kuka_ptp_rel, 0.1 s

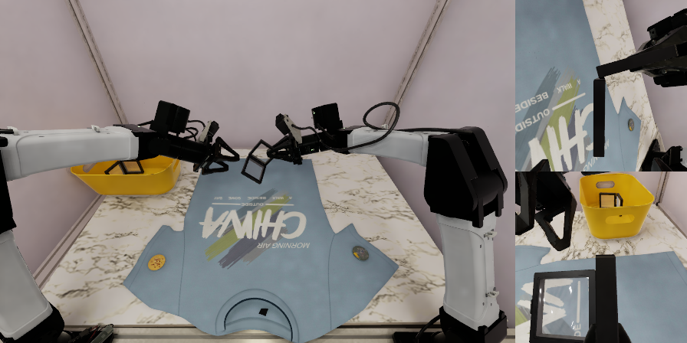R joints 25 123 99 -10 -57 -28, 446 -47 195, 8 95 -30, 100 -8 -1, 10. L joints -28 105 81 -14 40 -38, 393 76 198, 26 -84 -48, -30 -54 78, 65. Camera -85 -1 561, 77 -1 -64, 0 -100 1

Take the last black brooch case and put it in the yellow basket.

R: PTP_REL {A1 0.00, A2 -0.03, A3 -0.06, A4 -0.03, A5 0.00, A6 0.00}
R: GRIP(5.7)
L: PTP_REL {A1 -0.41, A2 1.02, A3 0.64, A4 0.50, A5 -0.43, A6 -0.22}
L: GRIP(65.5)
